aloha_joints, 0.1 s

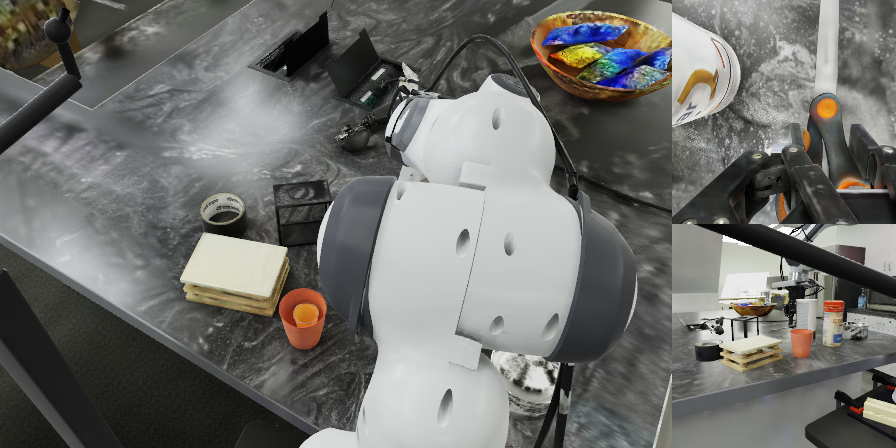R joints -8 1 13 -130 14 125 80, 490 86 59, -10 20 -97, 99 10 -8, 37. Camera -195 -1 856, 63 24 -74, 37 -93 1
[-0.140, 0.010, 0.230, -2.273, 0.243, 2.189, 1.401, 0.43]

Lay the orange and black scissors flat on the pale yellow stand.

[-0.135, -0.048, 0.230, -2.215, 0.239, 2.070, 1.431, 0.00]
